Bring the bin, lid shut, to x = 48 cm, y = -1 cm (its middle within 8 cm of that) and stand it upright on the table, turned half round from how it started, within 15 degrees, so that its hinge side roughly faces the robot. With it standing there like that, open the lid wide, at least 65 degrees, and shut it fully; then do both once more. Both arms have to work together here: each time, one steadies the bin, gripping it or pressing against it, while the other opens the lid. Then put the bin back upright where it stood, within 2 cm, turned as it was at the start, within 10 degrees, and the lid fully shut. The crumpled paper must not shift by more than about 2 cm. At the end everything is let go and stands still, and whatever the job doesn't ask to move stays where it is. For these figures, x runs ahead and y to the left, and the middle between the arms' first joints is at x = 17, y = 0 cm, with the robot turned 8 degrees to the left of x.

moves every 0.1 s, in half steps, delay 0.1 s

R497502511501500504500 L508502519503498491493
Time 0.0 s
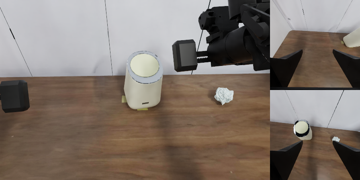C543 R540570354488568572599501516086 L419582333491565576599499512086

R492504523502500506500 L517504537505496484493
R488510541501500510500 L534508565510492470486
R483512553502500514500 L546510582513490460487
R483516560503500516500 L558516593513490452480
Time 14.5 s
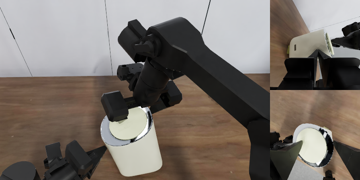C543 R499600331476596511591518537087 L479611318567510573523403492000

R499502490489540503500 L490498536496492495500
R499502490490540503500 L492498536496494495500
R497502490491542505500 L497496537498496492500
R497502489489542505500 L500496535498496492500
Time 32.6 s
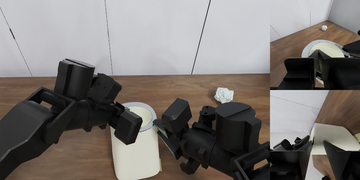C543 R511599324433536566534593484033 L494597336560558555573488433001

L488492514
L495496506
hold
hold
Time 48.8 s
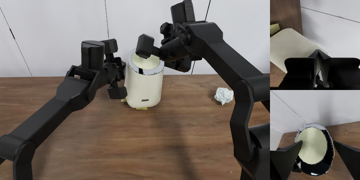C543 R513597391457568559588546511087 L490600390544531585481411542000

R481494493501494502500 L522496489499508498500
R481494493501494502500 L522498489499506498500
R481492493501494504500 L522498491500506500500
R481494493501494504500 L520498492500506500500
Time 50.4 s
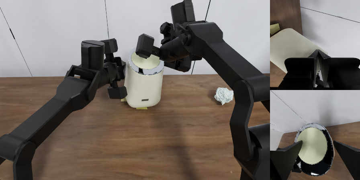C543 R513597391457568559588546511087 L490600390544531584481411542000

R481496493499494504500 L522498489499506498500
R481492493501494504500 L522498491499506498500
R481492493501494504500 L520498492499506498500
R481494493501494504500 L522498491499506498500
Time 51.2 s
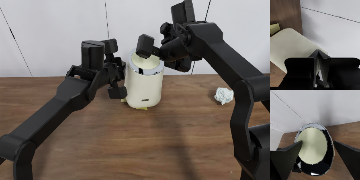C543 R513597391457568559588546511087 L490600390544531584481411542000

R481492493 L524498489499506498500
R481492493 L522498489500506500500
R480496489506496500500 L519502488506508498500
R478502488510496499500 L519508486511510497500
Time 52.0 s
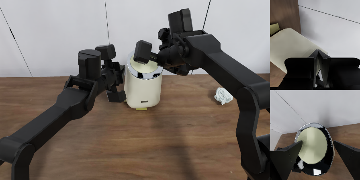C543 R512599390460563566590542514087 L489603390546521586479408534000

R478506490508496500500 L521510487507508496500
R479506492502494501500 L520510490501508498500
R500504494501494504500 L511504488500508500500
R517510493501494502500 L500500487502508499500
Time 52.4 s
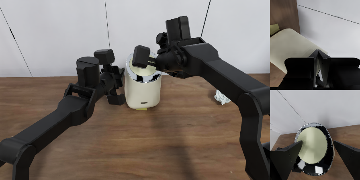C543 R512601389461561569590541515087 L489605389547518586478407531000

R517508495501494502500 L500502487500506500500
R511508497 L498502492
R508510500 L499502496
R504512499
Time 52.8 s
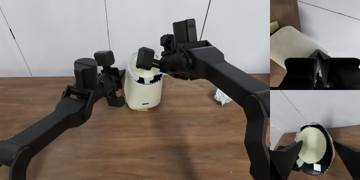C543 R513601388456559567588544519087 L490605387551517584479407532000

R502510499
R502508499
R502506499
R502508499
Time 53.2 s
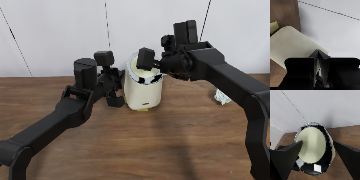C543 R513601388455558568587544520087 L490605387551517584480407532000

R502508499
R502506499
R500504500
R502504499
R500504500
R500506500
R500504500
R502504501
R502504501
R502504499
hold
R500506500
R502496499 L494500500
R504486499502500501500 L489500499498498501500
R514478504506504500500 L478504503498494501500
R522474510508506500500 L471504507498492501500
R537456491508510500500 L461494481496494501534
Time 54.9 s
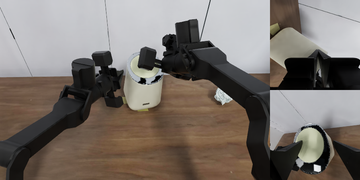C543 R516600388457558570588543518087 L486605387549518585479408532000

R550446466504514501500 L455482449492496502534
R554446444500516500500 L453476420492496500540
R555448435498516501500 L454480410490498501540
R554452429498516501500 L454492403490498501540
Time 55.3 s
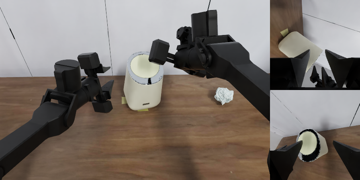C543 R527589379465557574590542510087 L477601374547523585479409536061

R555454427501518502500 L455496401490498503525
R542468439501514502500 L464504423492498502506
R530478453500510500500 L476502441494498502500
R514488477 L489504470
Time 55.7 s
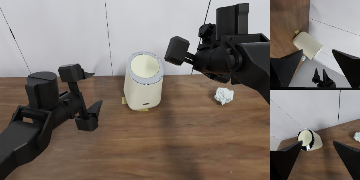C543 R536582367472558577590543500087 L470600357545528585479411541084

R503492491 L495502491
R500496500 L498500501
R498496501
R498496501
R500494500
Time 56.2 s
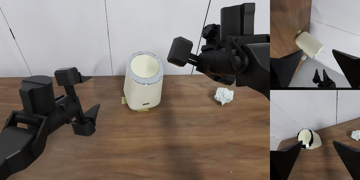C543 R536582366473558577590543500087 L469600356545529584480411541084

R500494500
hold
hold
hold
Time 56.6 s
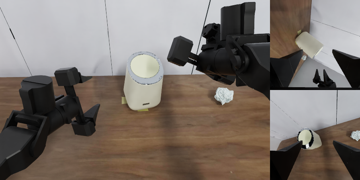C543 R536581366473558577590543500087 L469600356545529584480411541084

hold
hold
hold
hold
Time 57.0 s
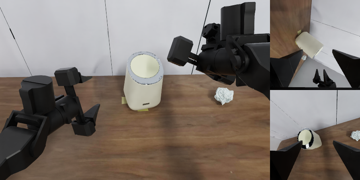C543 R536581366473558577590543500087 L469600356545529584480411541084

hold
hold
hold
hold
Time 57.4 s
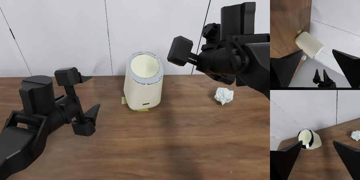C543 R536581366473558577590543500087 L469600356545529584480411541084

hold
hold
hold
hold
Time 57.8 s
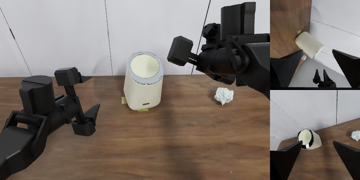C543 R536581366473558577590543500087 L469600356545529584480411541084

done
